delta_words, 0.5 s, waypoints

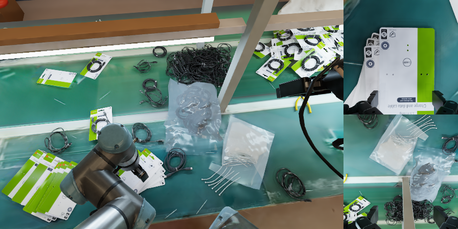R 287 343 264, -8 88 47, -99 -3 -12, 87. L -147 722 187, -3 100 2, -74 -3 68, 88. Camera 754, 0 86 51, 100 0 0

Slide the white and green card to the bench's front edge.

L left 2 down 19 near 7 tipaway 0
